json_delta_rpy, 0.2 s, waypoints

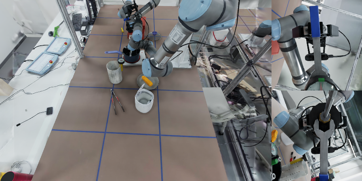R 501 -199 322, -3 100 0, 33 1 94, 16. L 394 -161 364, -1 -100 1, 28 0 96, 56. Camera 369 1119 1017, 3 -57 -82, -100 -4 0

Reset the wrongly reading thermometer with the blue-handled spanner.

{"right": {"position": {"x": 32.0, "y": 1.3, "z": -10.0}, "rotation": {"roll": 0.6, "pitch": 0.1, "yaw": 0.1}, "grip": 0.00}, "left": {"position": {"x": -0.6, "y": 15.0, "z": 0.0}, "rotation": {"roll": 0.1, "pitch": -0.1, "yaw": 0.1}, "grip": 0.19}}
